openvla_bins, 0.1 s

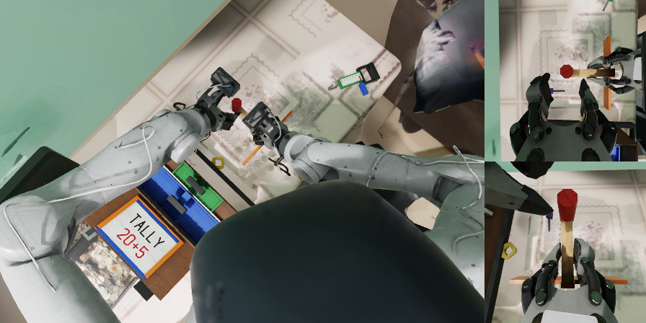R 32 -114 975, -61 -46 65, 67 -73 12, 21. L -36 -147 919, 45 -38 81, 74 66 -10, 52. Camera 1054, 0 -16 -99

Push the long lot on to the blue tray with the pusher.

128 128 128 128 128 128 0 129 127 130 128 128 128 110
